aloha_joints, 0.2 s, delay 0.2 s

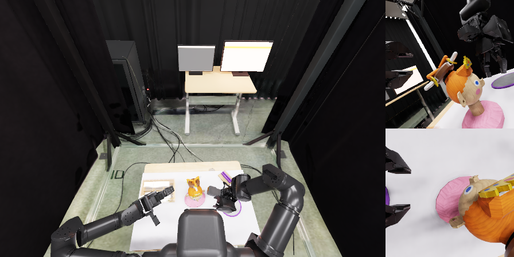R joints 54 -149 -16 -126 -86 8 1, 346 -148 82, 11 35 -93, 98 -21 4, 48. L joints 89 98 45 -128 -58 12 30, 382 133 221, 51 -86 0, 44 25 -86, 22. Camera -42 38 1211, 68 -4 -73, -3 -100 2
[1.559, 1.708, 0.787, -2.242, -1.016, 0.211, 0.525, 0.21, 0.944, -2.593, -0.272, -2.199, -1.493, 0.141, 0.025, 0.46]

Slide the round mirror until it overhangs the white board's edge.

[1.559, 1.708, 0.787, -2.242, -1.016, 0.211, 0.525, 0.21, 0.982, -2.620, -0.244, -2.127, -1.368, 0.112, 0.125, 0.38]
